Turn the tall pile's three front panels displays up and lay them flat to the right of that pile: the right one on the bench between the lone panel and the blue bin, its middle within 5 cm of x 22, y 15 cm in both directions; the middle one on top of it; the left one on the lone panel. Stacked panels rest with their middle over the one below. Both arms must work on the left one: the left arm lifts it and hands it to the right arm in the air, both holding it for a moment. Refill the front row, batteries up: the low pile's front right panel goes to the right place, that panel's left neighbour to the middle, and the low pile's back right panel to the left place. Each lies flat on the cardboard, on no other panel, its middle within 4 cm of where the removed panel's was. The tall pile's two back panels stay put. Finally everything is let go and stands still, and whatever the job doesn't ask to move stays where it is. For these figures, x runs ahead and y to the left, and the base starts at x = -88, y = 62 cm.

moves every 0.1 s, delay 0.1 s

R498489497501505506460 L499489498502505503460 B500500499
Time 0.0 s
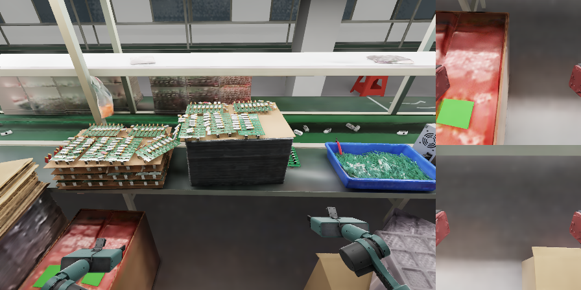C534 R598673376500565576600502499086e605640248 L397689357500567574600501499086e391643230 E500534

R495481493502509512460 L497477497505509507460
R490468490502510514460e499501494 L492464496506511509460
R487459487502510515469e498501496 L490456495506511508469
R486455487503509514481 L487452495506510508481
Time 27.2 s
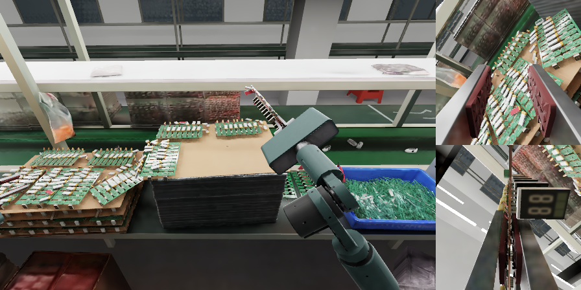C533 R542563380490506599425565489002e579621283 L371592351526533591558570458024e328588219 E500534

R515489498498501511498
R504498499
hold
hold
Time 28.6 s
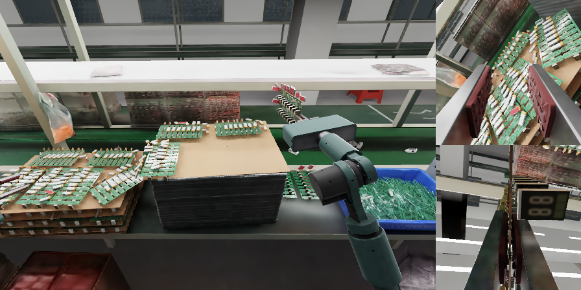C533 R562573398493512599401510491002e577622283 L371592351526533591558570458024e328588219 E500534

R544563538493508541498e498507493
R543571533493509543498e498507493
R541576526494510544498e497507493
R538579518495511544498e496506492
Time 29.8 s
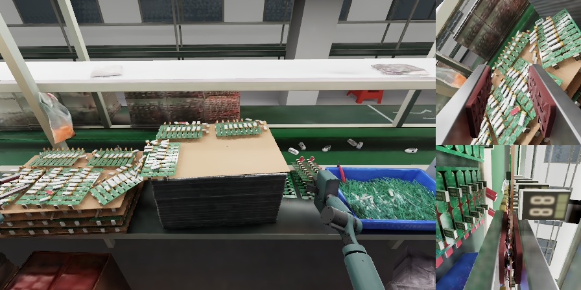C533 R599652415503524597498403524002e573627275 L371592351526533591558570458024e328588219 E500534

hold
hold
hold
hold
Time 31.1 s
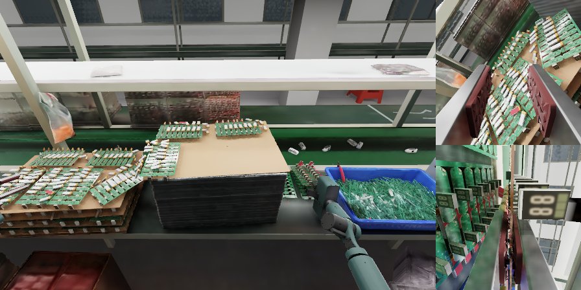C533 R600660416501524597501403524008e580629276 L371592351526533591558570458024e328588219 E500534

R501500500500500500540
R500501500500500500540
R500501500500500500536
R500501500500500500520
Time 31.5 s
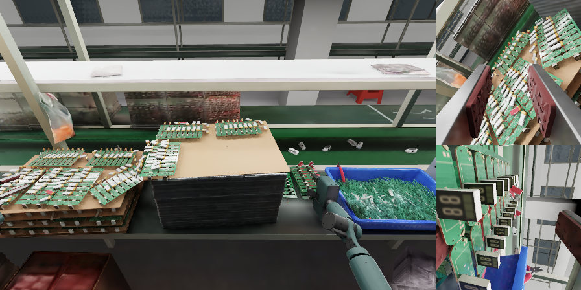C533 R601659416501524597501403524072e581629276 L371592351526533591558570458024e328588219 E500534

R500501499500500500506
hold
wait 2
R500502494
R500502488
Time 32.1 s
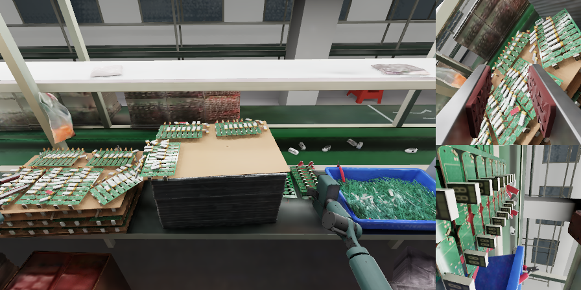C533 R601658416501523597501403523084e581629275 L371592351526533591558570458024e328588219 E500534

R500502485
R500502485
R500501486
R500501486
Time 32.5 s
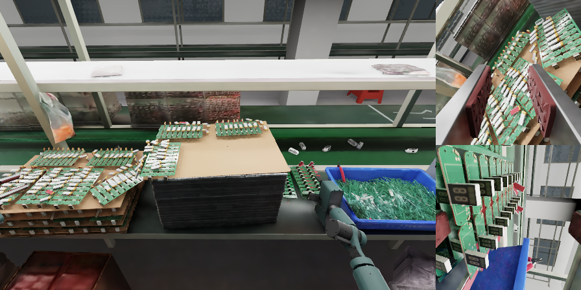C533 R601660410501524597501403524085e580632270 L371592351526533591558570458024e328588219 E500534

R500501487
R499494490
R498486492
R494477488
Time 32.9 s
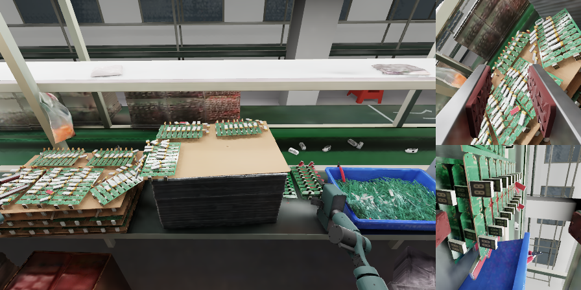C533 R601659405501524597501403524085e578634264 L371592351526533591558570458024e328588219 E500534

R492471483
R488464477501498492460
R486457473501496484460
R485456471501496482460
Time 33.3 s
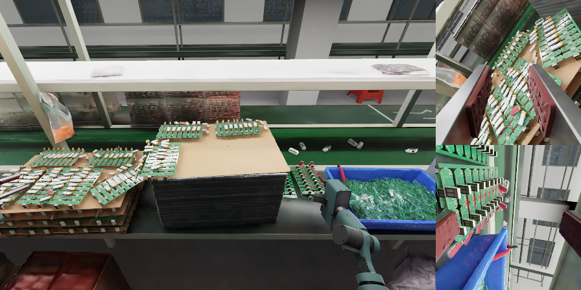C533 R597645397501523597492403523062e571634258 L371592351526533591558570458024e328588219 E500534

R485456471502496482475
R484456471502496482487
R484456471501496482495
R484457471501496482500
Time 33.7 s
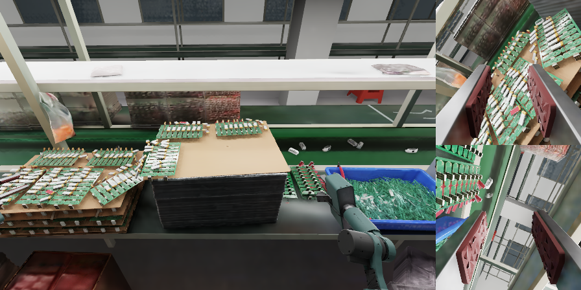C533 R590626385501521598465409520030e566634249 L371592351526533591558570458024e328588219 E500534

R485456471502496482500
R485456471502496482500
R484456472502496482500
R484457471502496482500
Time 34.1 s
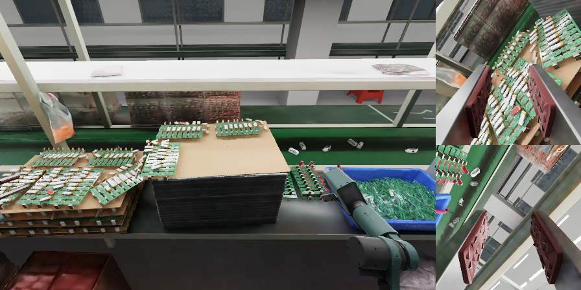C533 R584608373501519598440422516029e564634244 L371592351526533591558570458024e328588219 E500534

R484456471501496482500
R486462475501496482500
R489467479502497482500
R494483489502498490500
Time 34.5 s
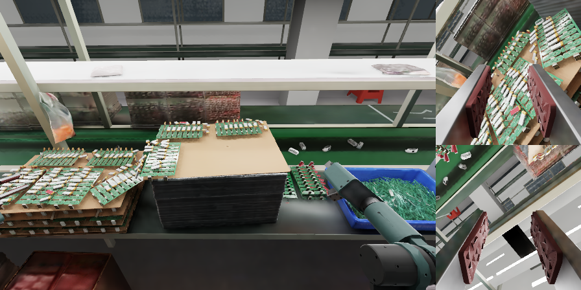C533 R577591362500518598420441511029e563633243 L371592351526533591558570458024e328588219 E500534

R498495497
hold
hold
hold
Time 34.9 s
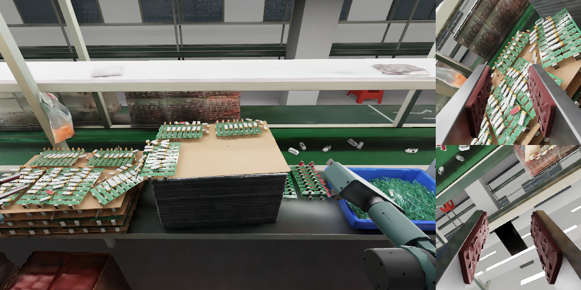C533 R576588360500516599416446509029e564633244 L371592351526533591558570458024e328588219 E500534

L500502500499500501500e499499501
L499507501497500504500e497494504
L498513501495500508500e494486507
L497518501492500512500e491479512
L496523501490500516500e490474518
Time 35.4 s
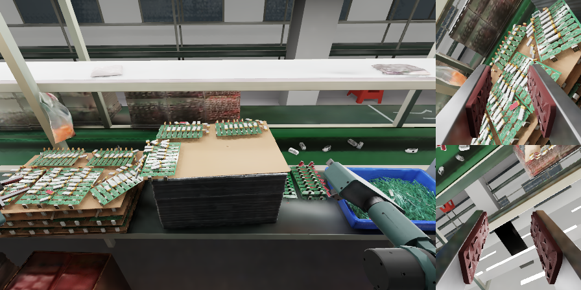C533 R576588360500516599416446509029e564633244 L371596351523539589553572454024e326584221 E500534

L495525503489501519500e489470524
L495525504489501522500e490467530
L496523505489501524500e493466537
L499521507490502525500e497467544
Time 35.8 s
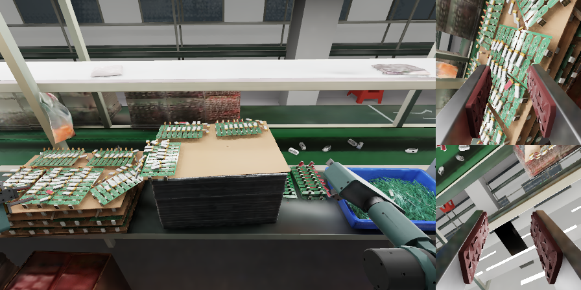C533 R576588360500516599416446509029e564633244 L368605352509558581531576443024e322572232 E500534

L505517510493503525500e502470550
L513514513495503525500e507476556
L521509516497504524500e514481562
L533507516500506521500e520488563
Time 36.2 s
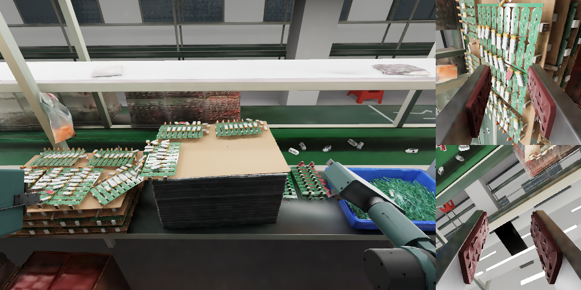C533 R576588360500516599416446509029e564633244 L370611357489564576501576435024e324561254 E500534

L543506516503507519500e526496563
L553504514505507516500e533505563
L563504510506508511500e539513560
L570504505507509507500e543520554
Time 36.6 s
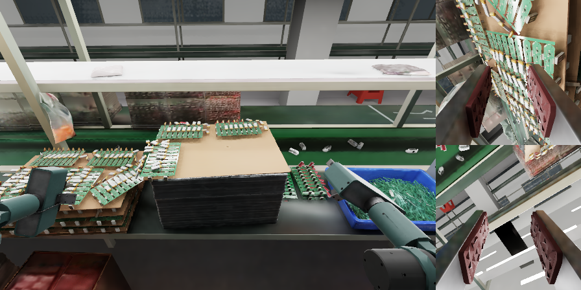C533 R577588360500516599417446509029e564633244 L389613363480556580476577441024e336560279 E500534

L572503498508508503500e546526548
L573502492508507500500e549530541
L571500487508506497500e549532534
L567499482507505494500e548532526
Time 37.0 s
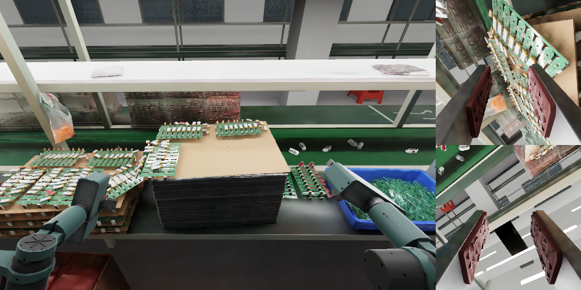C533 R577588360500516599417446509029e564633243 L418613362487545588468582453024e354570297 E500534

L559499479506505493500e544531518
L550498479505503492500e540528512
L541497480503502492500e535524508
L533497483502502493500e529520505
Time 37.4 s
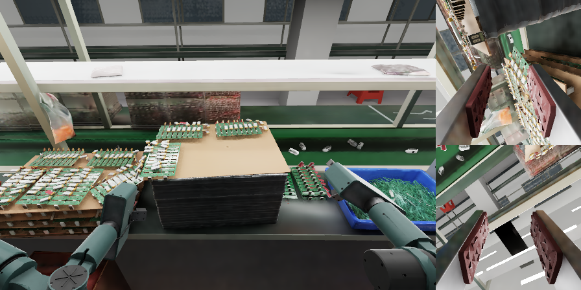C533 R577588360500516599417446509029e564633243 L441612354496538592475589462024e372582305 E500534

L523497487502501495500e521514502
L512498492501500497500e513508501
L505500497e505503500
hold
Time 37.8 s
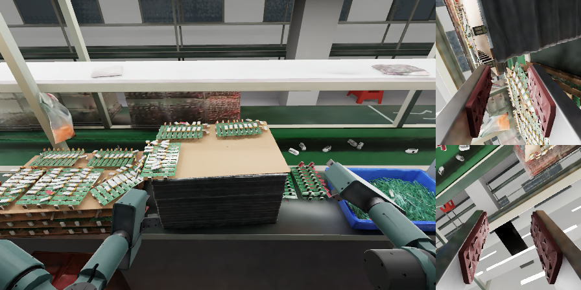C533 R577588360500516599417446509029e564633243 L449611349499536593480591464024e380587306 E500534

hold
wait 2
L501499502e502502500
L506498508503498498500e508507500
L512497514507496496500e517513499
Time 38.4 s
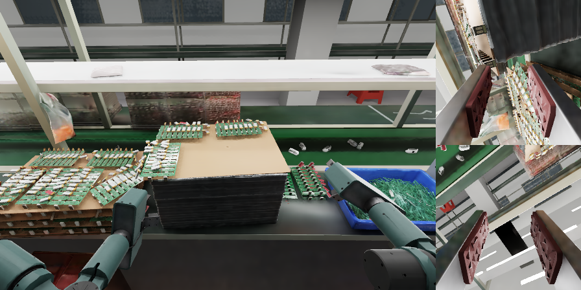C533 R577588360500516599417446509029e564633243 L449610350499535594481592465024e381588306 E500534

L518497518509494496500e525519498
L520496520510492495500e531523496
L522495519511491494500e534526493
L520496516512491495500e536527489
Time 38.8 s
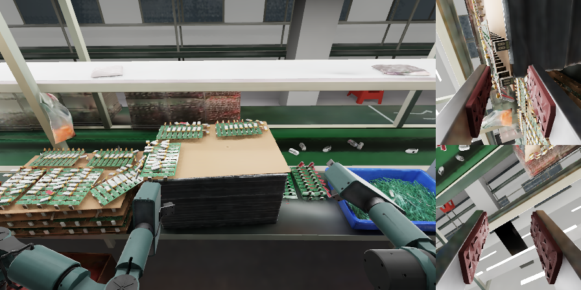C533 R577588360500516599417446509029e564633243 L456608359491522597491597477024e391596304 E500534

L518497512512491496500e536526487
L516498508511491497500e535524485
L514499504509491497500e533521484
L511501501507492498500e528517485
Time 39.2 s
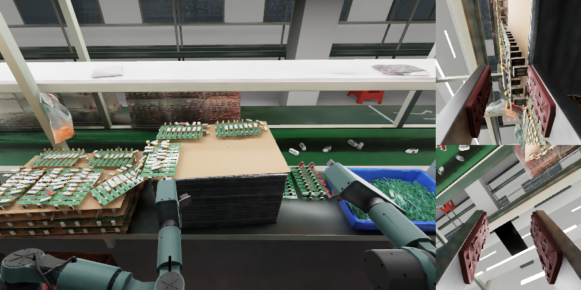C533 R577588360500516599417446509029e564633243 L463607364478506597498600493024e405606299 E500534

L508501500505495499500e521512488
L505501499503497500500e512507493
L502500499e505502497
hold
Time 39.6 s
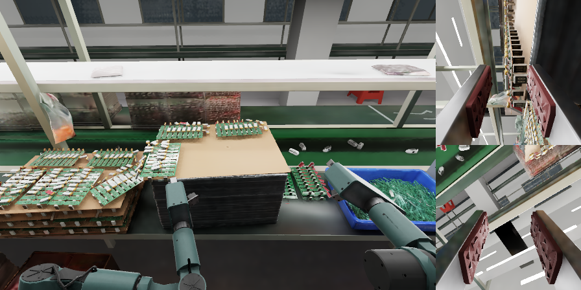C533 R577588360500516599417446509029e564633243 L466607364472500596500600500024e413610295 E500534

hold
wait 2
L499500506
L497500512
L496499514
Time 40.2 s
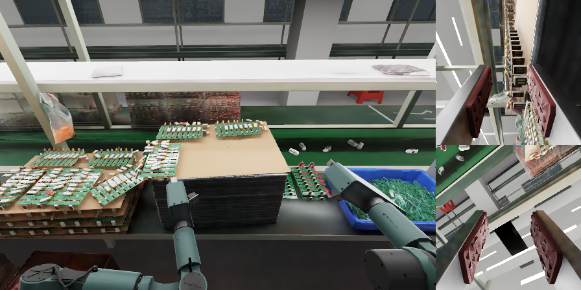C533 R577588360500516599417446509029e564633243 L466607365471500596500600500024e413610295 E500534

L496499514
L497499513
L497499513
L496499514
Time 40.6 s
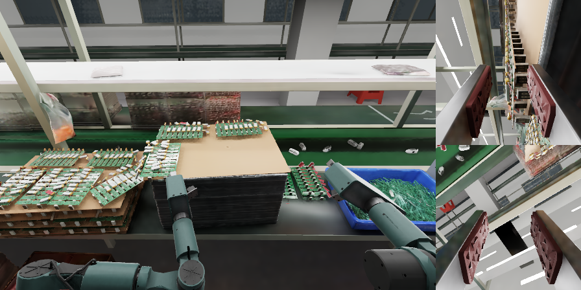C533 R577588360500516599417446509029e564633243 L464607371471500596500600500024e412609297 E500534

L496500514
L496500514
L495499514
L495499514
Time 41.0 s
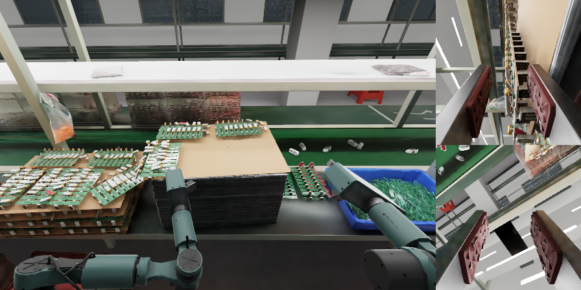C533 R577588360500516599417446509029e564633243 L463607377471500596500600500024e411607298 E500534

L498500508
L499501502500500500476
L500502500500500500476
L500503500500500500490
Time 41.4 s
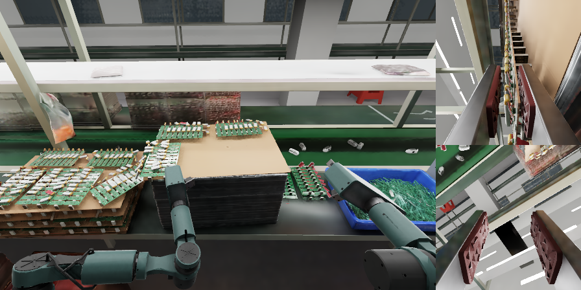C533 R577588360500516599417446509029e564633243 L462607380471500596500600500006e410607298 E500534

L500503500
L501495500
L501488500
L503479501
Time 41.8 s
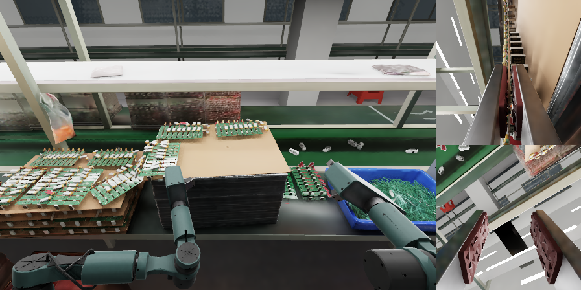C533 R577588360500516599417446509029e564633243 L462606380471500596499600500002e410606299 E500534

L506473502
L512466504
L517462505
L524462507501508496499
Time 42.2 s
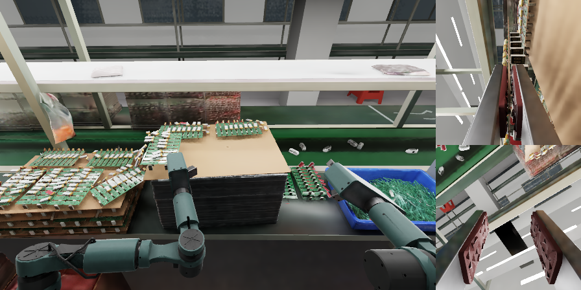C533 R577588360500516599417446509029e564633243 L465595381471501596499600499002e412601302 E500534

L528464508501515494499
L525471508501518493499
L522477508501518493499
L510489505502509483499
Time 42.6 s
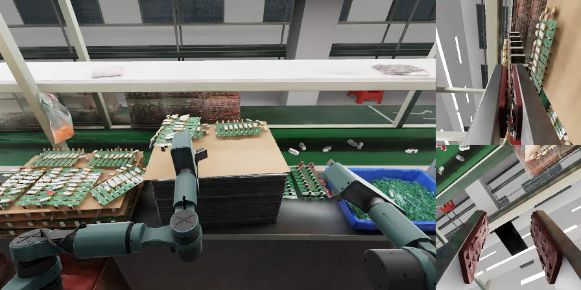C533 R577588360500516599417446509029e564633243 L476581384492501600508600499002e411596305 E500534

L502496501502502472499
L501501499501500463499
L500501500501500456499
L500501500501500452499
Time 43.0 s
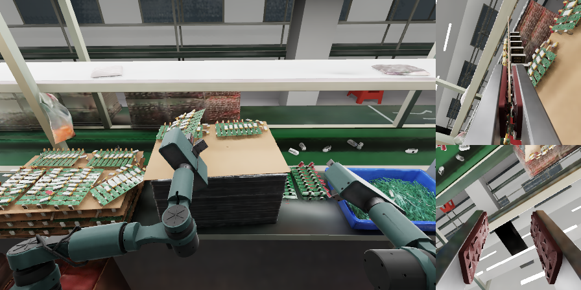C533 R577588360500516599417446509029e564633243 L478579385497500600553585501002e411601302 E500534

L500501499501500450499
L501501499501500450499
L501501500502500450499
L501501500502500449499
